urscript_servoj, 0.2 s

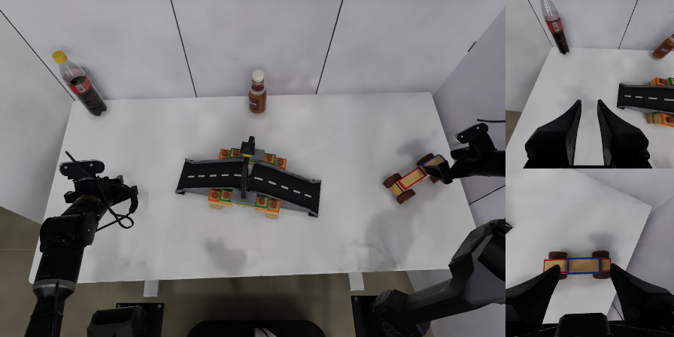R joints -44 101 -81 32 66 -83, 353 -487 126, 46 25 -86, 47 -89 -1, 84. L joints 5 56 -44 1 34 -2, 298 331 181, 72 6 -69, 7 -100 -1, 25. Camera 2 13 852, 43 -1 -90, -2 -100 0
servoj([-0.7631, 1.7581, -1.4133, 0.5602, 1.1590, -1.4440]) # right
rq_move(39) # right
servoj([0.0906, 0.9824, -0.7701, 0.0223, 0.5895, -0.0373]) # left
rq_move(191) # left

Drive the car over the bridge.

servoj([-0.7486, 1.7634, -1.3806, 0.5683, 1.1204, -1.4575]) # right
rq_move(36) # right
servoj([0.0906, 0.9822, -0.7701, 0.0223, 0.5884, -0.0373]) # left
rq_move(188) # left
